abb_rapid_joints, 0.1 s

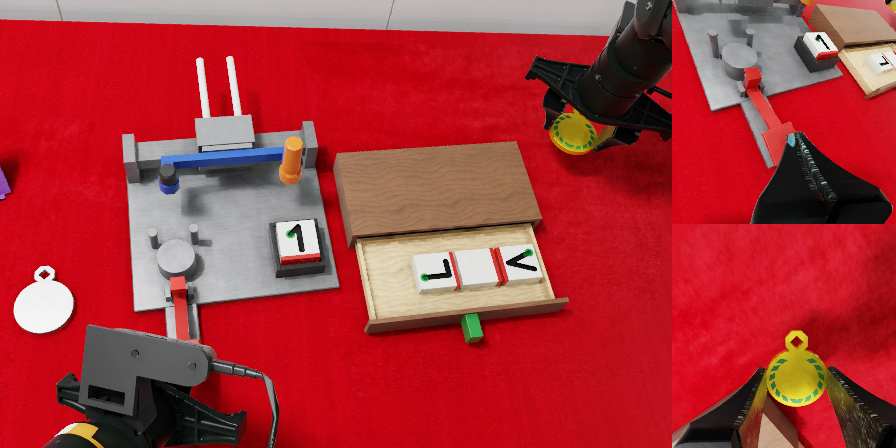R joints -11 125 -96 -3 57 20, 452 -413 62, 14 -8 -99, -53 -85 0, 55. L joints -69 106 -19 -37 -47 -15, 210 35 43, 69 -41 -60, -34 -91 23, 0. Camera 4 4 690, 46 -17 -87, -11 -99 13
T_ROB_R: MoveAbsJ [-11.2,125.2,-96.5,-3.5,57.3,19.7], vmax, fine, tool0;
T_ROB_R: g_MoveTo 55.1;
T_ROB_L: MoveAbsJ [-69.3,106.2,-19.5,-36.6,-46.7,-15.1], vmax, fine, tool0;
T_ROB_L: g_MoveTo 0.0;

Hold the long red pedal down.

T_ROB_R: MoveAbsJ [-7.0,117.8,-88.9,-3.6,56.4,20.8], vmax, fine, tool0;
T_ROB_R: g_MoveTo 41.5;
T_ROB_L: MoveAbsJ [-69.4,108.9,-19.9,-37.3,-48.0,-14.3], vmax, fine, tool0;
